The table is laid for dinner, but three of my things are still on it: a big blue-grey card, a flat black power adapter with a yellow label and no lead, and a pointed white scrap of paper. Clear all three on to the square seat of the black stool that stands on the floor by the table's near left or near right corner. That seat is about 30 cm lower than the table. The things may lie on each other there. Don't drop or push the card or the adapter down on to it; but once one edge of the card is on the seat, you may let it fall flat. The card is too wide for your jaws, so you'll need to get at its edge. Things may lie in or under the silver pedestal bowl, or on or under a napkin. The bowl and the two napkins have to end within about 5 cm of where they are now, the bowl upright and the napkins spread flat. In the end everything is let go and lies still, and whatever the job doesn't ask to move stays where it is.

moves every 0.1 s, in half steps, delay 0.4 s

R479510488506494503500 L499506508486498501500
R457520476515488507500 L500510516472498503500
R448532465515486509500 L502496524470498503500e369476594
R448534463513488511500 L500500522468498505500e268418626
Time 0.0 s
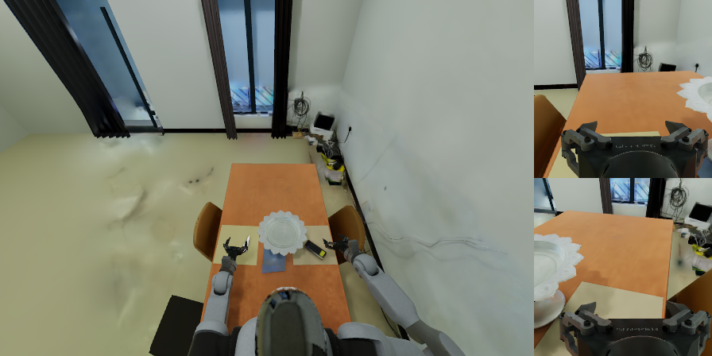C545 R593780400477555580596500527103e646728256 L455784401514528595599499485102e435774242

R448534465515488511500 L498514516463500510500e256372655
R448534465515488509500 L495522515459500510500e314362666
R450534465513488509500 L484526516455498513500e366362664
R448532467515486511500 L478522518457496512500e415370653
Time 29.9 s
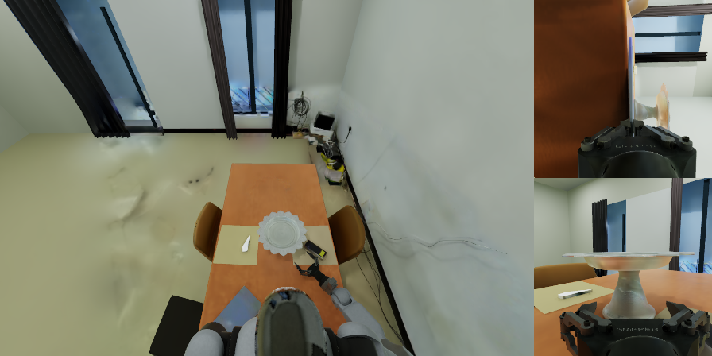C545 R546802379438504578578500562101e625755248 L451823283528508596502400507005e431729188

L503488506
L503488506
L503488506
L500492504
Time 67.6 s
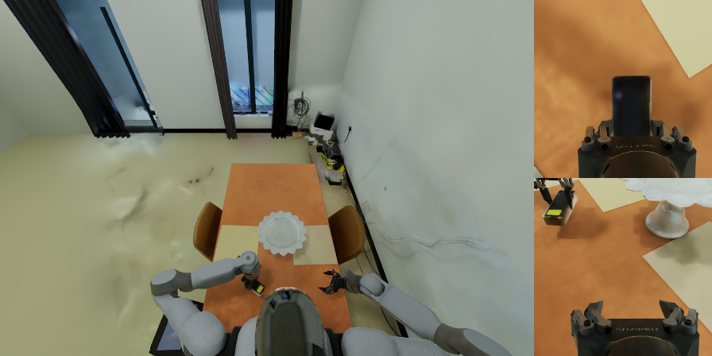C545 R571799342445577533551500586084e653693253 L476810339500600500560500580056e391727311

hold
hold
hold
hold
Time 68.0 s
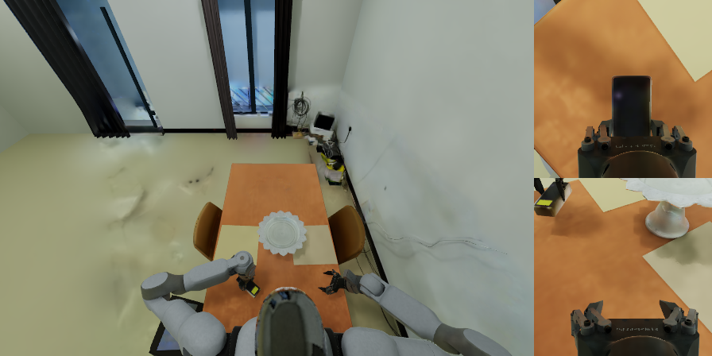C545 R571799342445577533551500586084e653693253 L472807338500600500563500578056e385721305

hold
L471500493502502500490
L442502486502504500490
L431504477498506500490
L435502476498506500490
L433502479500506500490
L435502478500506500490
L433502477498506500490
L433504477498506500490
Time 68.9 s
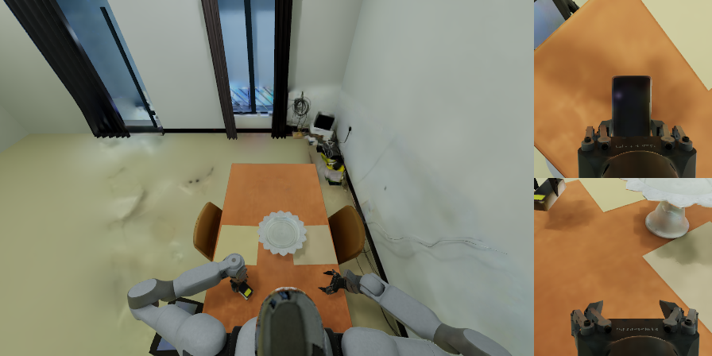C545 R571799342445577533551500586084e653693253 L459807335501600501566499575056e378715295

L433504479500506502490
L435504476500506502490
L431504475498506500490
L431504477498506500490
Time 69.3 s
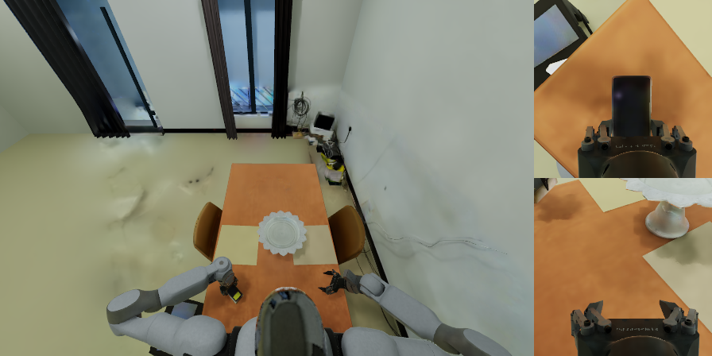C545 R571799342445577533551500586084e653693253 L447807332501600501569499572056e373707284

L429506477
L429506477498504502490
L427506477498506502490
L430506479500506500490
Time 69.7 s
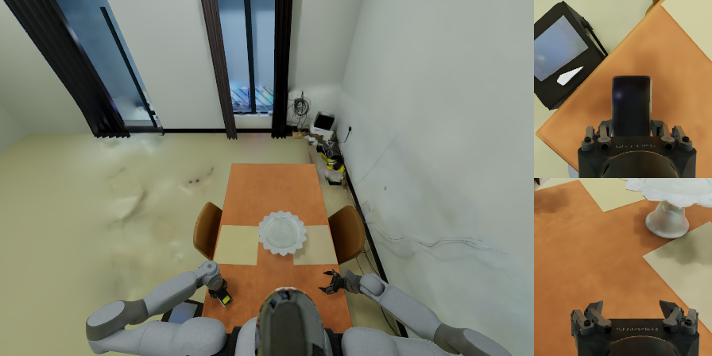C545 R571799342445577533551500586084e653693253 L432807327501600501573498569056e369695271

L425506475498504502490
L427504475498504502490
L429506477498506500490e508452477
L425508475498506502490e508454481
